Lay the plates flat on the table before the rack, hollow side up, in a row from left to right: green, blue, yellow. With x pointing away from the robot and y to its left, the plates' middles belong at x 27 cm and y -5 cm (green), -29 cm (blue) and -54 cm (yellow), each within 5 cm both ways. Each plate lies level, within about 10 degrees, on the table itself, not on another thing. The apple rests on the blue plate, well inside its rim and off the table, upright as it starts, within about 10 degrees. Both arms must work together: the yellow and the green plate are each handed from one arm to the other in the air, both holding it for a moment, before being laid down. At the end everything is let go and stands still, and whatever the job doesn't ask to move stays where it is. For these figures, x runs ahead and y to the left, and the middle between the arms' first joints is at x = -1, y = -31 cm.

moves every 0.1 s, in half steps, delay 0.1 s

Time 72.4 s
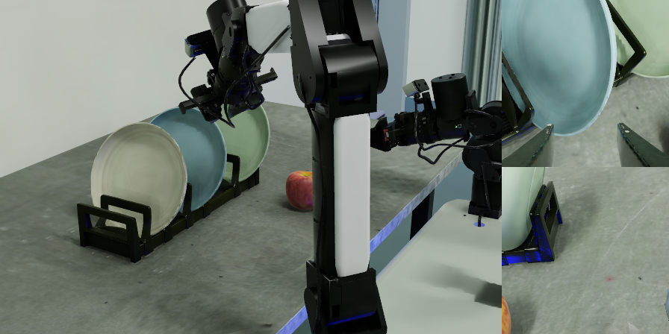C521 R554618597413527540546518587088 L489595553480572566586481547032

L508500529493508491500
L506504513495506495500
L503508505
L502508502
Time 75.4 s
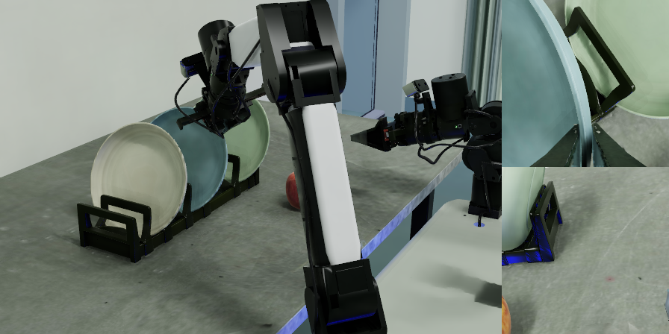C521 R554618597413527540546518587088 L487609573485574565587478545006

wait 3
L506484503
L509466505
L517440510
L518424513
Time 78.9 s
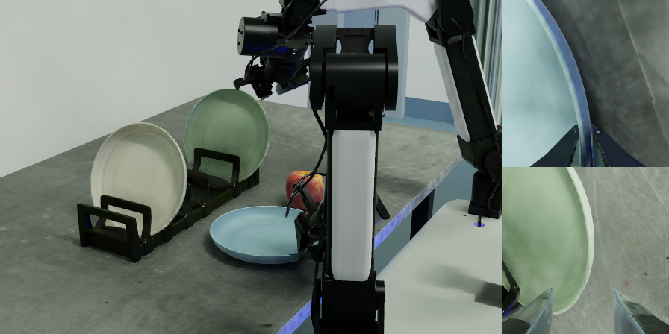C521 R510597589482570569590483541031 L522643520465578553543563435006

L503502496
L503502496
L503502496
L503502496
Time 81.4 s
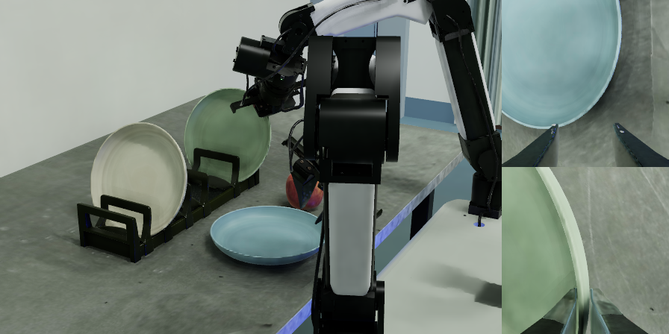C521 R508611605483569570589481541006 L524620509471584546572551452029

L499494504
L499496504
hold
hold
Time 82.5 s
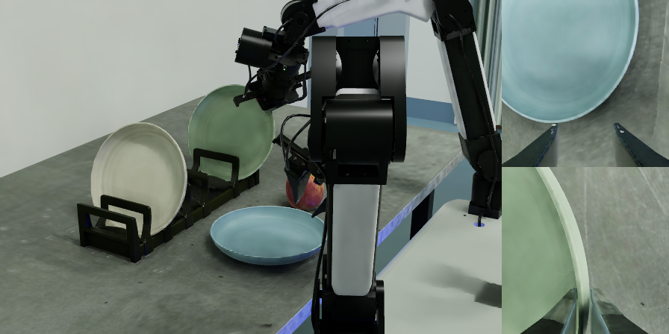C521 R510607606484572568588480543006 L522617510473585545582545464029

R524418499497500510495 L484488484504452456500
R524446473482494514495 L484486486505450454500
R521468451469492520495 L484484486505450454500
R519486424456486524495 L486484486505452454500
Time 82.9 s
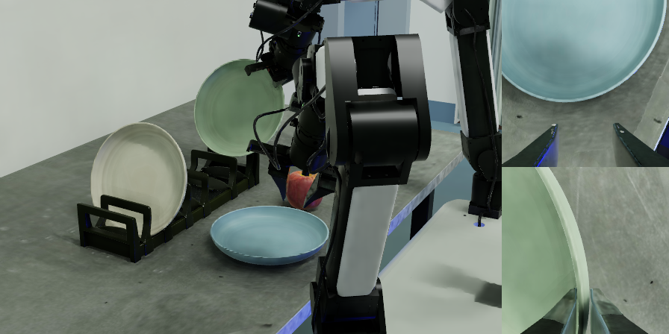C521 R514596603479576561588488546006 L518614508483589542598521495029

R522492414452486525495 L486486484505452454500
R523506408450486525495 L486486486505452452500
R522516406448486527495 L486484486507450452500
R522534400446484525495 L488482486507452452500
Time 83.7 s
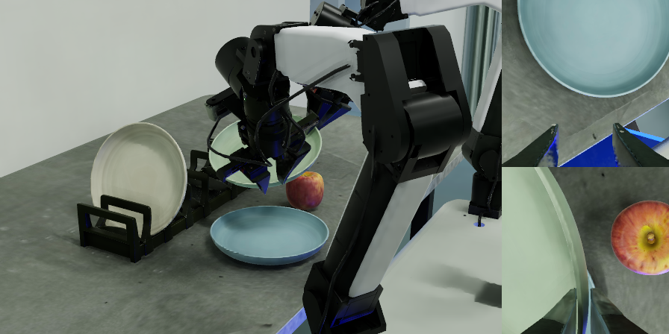C521 R527610567455589494575541553006 L509606504506588547576465555029

R507524422463490521495 L487482490507452454500
R501514439471494518495 L487484490506456458500
R499510449475494517495 L489486490505462462500
R495500465484496516495 L493488493505470468500
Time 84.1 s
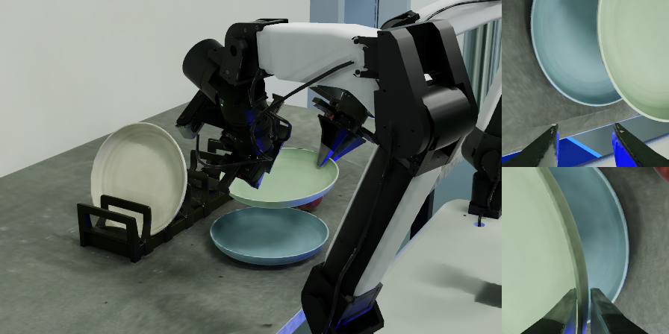C521 R532619553451582471568557546006 L506603502513583554544446572029

R491494477488498514495 L495490495502476474500
R487486490494500511495 L499494496501484482500
R486482496499502510495 L501496496502488488500
R488482498501502508495 L503498496501494492500
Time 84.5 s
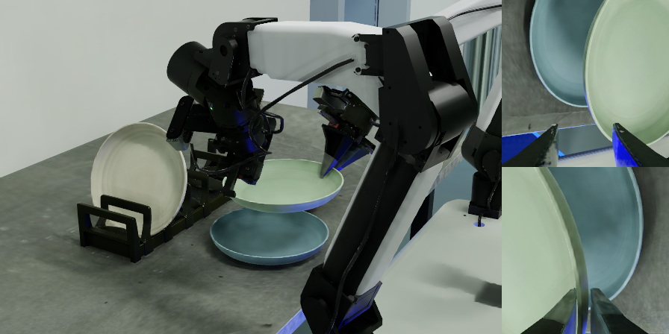C521 R533621549450579464566562543006 L504601501516580558525440576029

R488484500501502508495 L503500496
R488484502501502508495 L505502497
R488484502501502508495 L505502497
R490486503501502506495 L504502499
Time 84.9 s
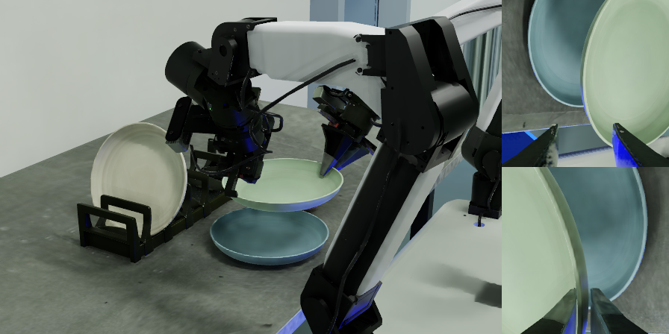C521 R532620548449578463565563543006 L504601501516579559522439576029

R494490501 L504502499
R496494501
hold
hold
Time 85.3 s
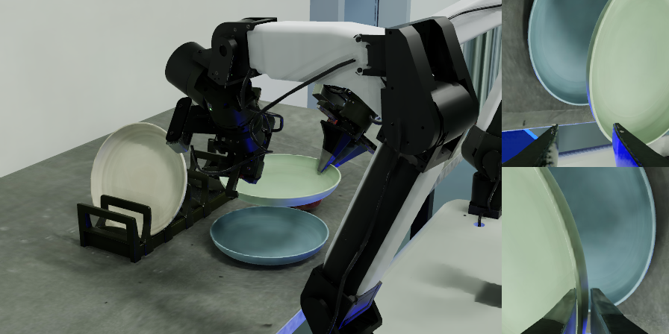C521 R531619548447577464564564542006 L504601501516579559521439576029

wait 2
L503514510
L505526523
L504546541
L504558553
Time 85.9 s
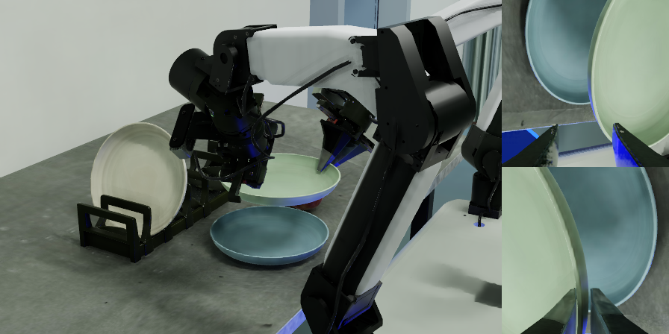C521 R531619548447577464564564542006 L506605504518579558522439576029

L503558553
L499550548
L497538536
L496528528
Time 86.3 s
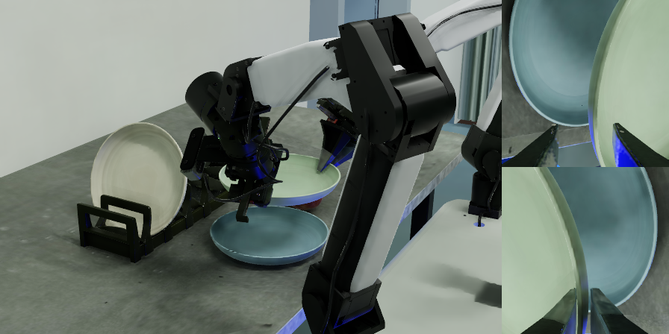C521 R531619548447577464564564542006 L508616512519580557522440577029

L495518520
L496514514
L495508507
L493504503
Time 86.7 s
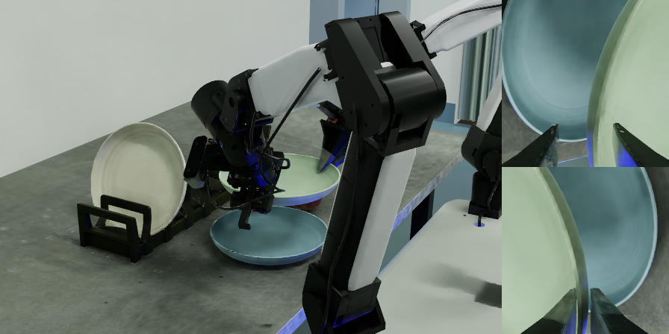C521 R531619548447577464564564542006 L509619515518579558522439576029

L494500501502498500470
L496500501500498500470
L498500502500500500484
L494502499498498502495
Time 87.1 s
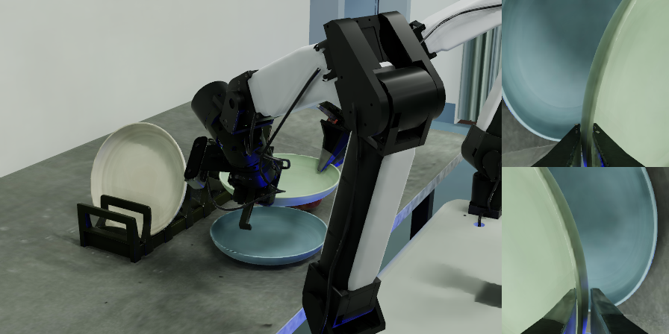C521 R531619548447577464564564543006 L509619516519579559521438576005

L496502499500498502495
L496502499500498502495
L496502499
L496502499
L496502499
L496502499
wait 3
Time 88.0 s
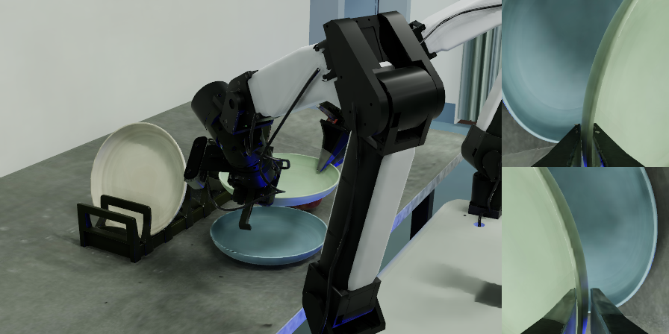C521 R531619549447577464564564543006 L509619516518578559521438576005

R500500500500500500540
R500500500500500500540
R502502500500498500539 L506496501
R502502498500498500520 L511492506505504495495
R502502498500498500507 L511492506505504497495
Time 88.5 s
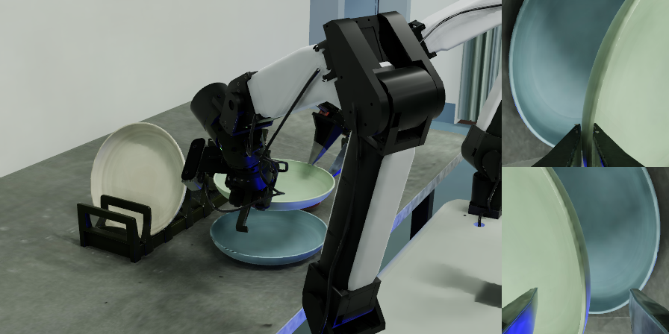C521 R531618549446576464564565542054 L507620515516580558521440577005

L507494505
L504496503
hold
hold
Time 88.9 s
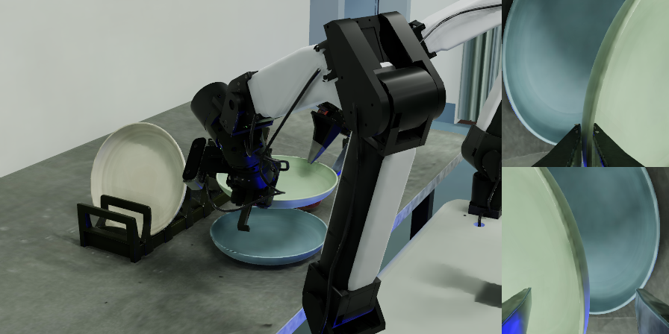C521 R531618549446576464564565542055 L508620515517579558521439577005

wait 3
R511486508
R520472517502500500500 L500502500
R520482531516494500500 L492506483
R515496538528486500500 L484510467
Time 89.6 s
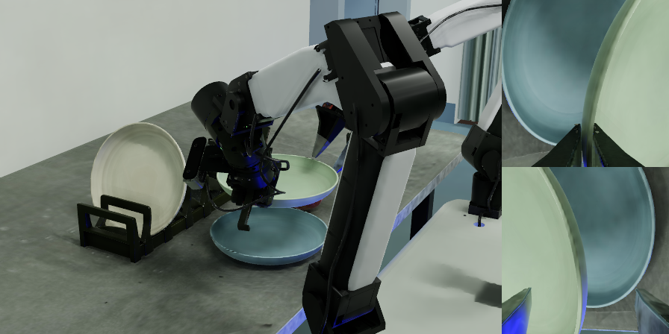C521 R533615550446576464563565544055 L508619515517579559521439576005

R511514550541480498500 L470518439498502500495
R506522557549478499500 L463524418498506500495
R504524553546478501512 L454530400496506499495
R503520547542480500512 L451530394498508500495
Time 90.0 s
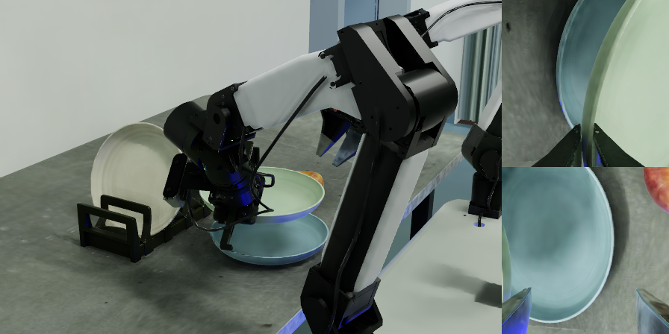C521 R535617558450583476555552565057 L501622504516579559520439577005

R501516538534484501515 L447532393498510500495
R501516535528488500510 L446530395500510500495
R500518540535484499519 L442526401502510500495
R499522548542480500514 L439526404502508500495
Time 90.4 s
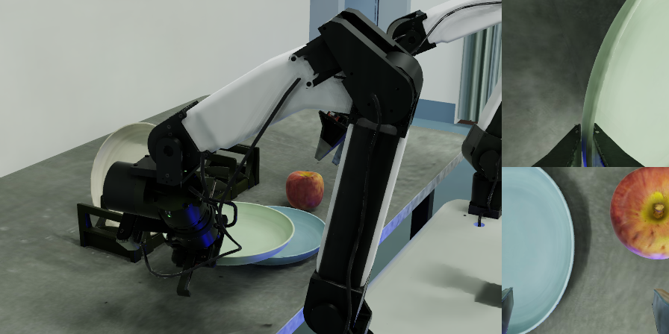C521 R535620565451586488547538580077 L488629483516580557520440578005

R499524552546478501508 L447526418502508498495
R497526552546478503500 L454528425502506498495
R495522546540482502500 L473538448500506498495
R495516538534484503500 L489548466501506496495
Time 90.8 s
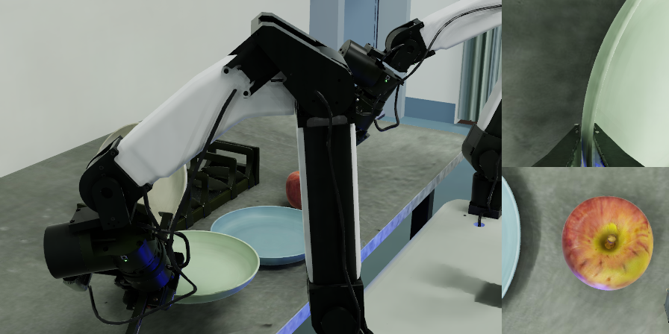C521 R535625573451587505534515593088 L475635468516580558521440577005

R494510527524490501500 L500544488
R495506521518494501500 L503538494
R498502514510498501500 L508526499
R499502508 L510518499
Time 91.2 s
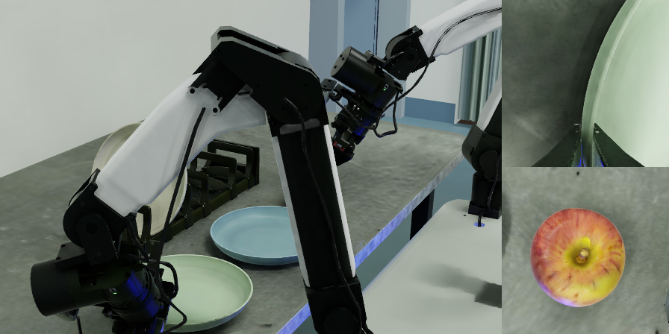C521 R534627577449585513527501596088 L473642465517580558523440576005

R499500506 L510508499
R499500506 L510504499
R499500506 L512502500
R499500504 L512500500
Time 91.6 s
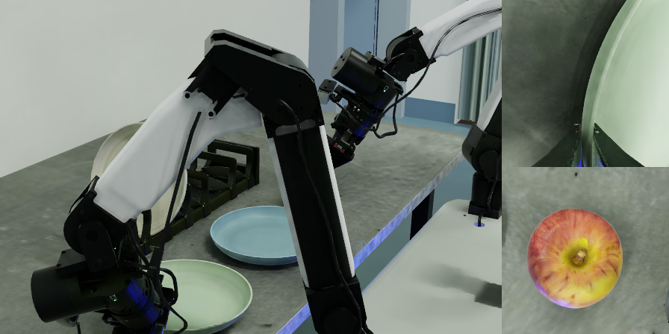C521 R534627577449585514526500597088 L473644465517580558524440576005

L512500500
L512500500
L512500502
L508500501
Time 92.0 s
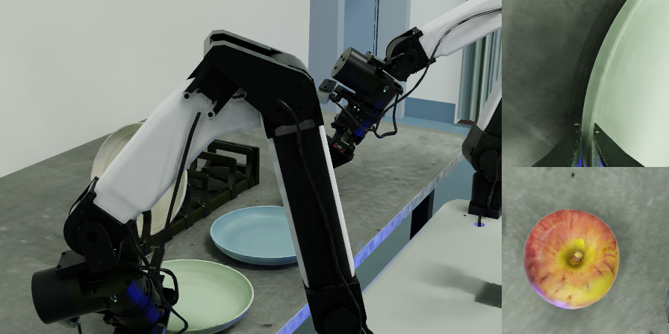C521 R534627577449585514527500596088 L474644465518580558523440576005

hold
hold
hold
hold
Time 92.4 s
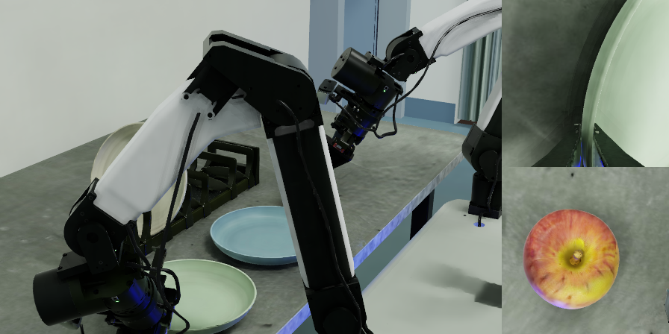C521 R534627577449585514527500596088 L475644465519579558522439576005

R490514501 L500500500500500500514
R480528501 L498500500500500502513
R469544502 L495484489500500502516
R465550501 L491470477500500502508
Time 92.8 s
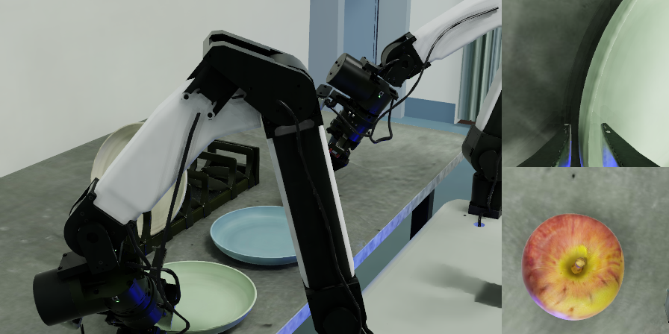C521 R532631578449585514527500596088 L475644465519579558522439576017

R468542499 L490450484499502504510
R474532500 L492442497499506508507
R484520500 L497430534500512516500
R490514499 L499420566501516522500
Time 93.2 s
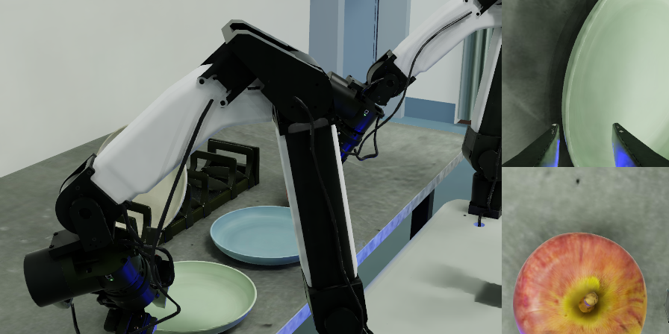C521 R526638578449585515528500596088 L473634464516580558526440575029

R496508499 L499412595504518527500
R500506498 L495412604504518529500
L494422612504516531500
R502504498 L491428616506514531500
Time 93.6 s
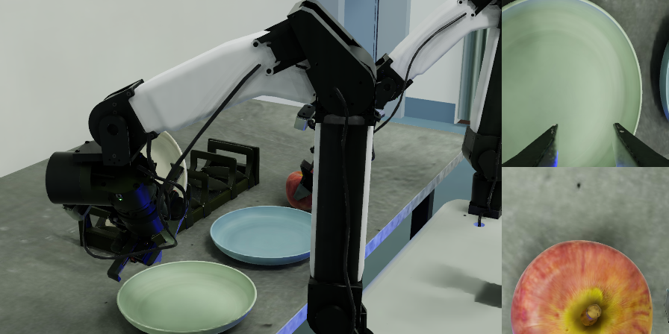C521 R525639578448584515528500596088 L474618482511581558547444568029

R502504498 L489436618504514531500
R502504498 L487438621503514533500
R502502498498498498460 L485440621503512533500
R502502498498498498460 L485442621505512533500
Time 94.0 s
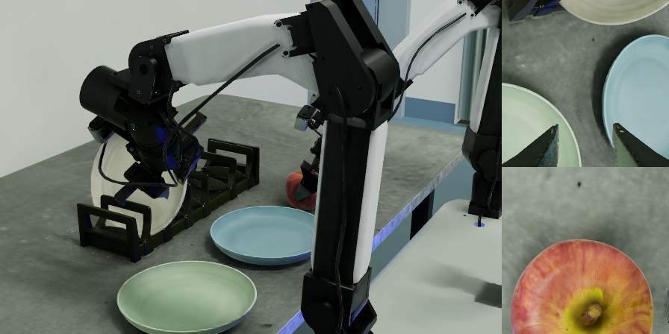C521 R525639578449585515527500596081 L475606505505580560566453559029

R502502498500498498460 L484446609506510531500
R502502500500500498460 L484450601504508529500
R502500500500500500460 L484458581503506525500
R502502500500500500460 L484466566503504521500
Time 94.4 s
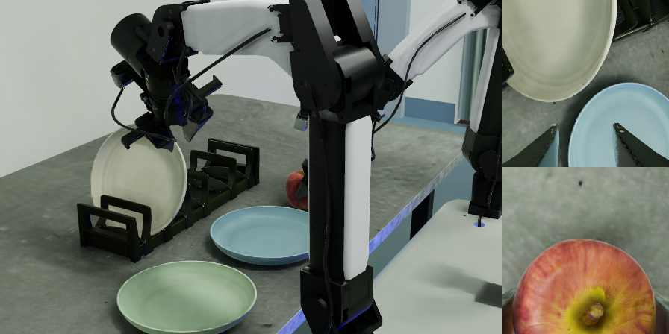C521 R525640578449585514527500596067 L475597527497579562580464549029

R500502498 L485474546504502515500
R500500498 L485480532504500513500
R500500500 L485488518503496508500
L486490510503496507500
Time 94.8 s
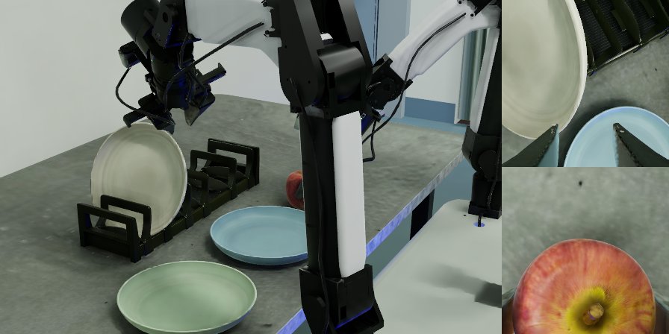C521 R525640578449585514527500596067 L474594533495578562583468546029

L487492506503496507500
L487492506503496507500
L487492506503496507500
L489492506501496504500
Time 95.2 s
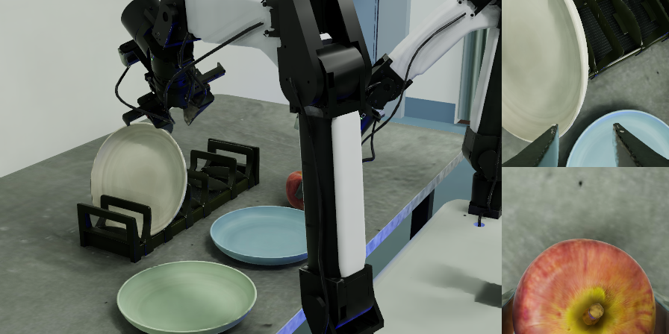C521 R525640578449585514527500596067 L473594533494578563583469547029

L492494503
L496496501
hold
hold
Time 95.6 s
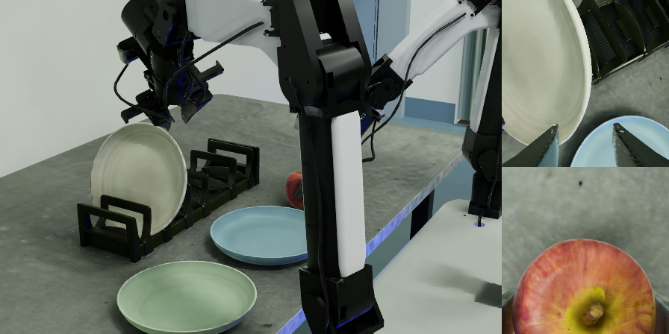C521 R525640578449585514527500596067 L473593534492577563582469548029

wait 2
R500480498 L498510514
R498460498 L496520526
R490434484 L493536546502498500500
R482418471 L490546559
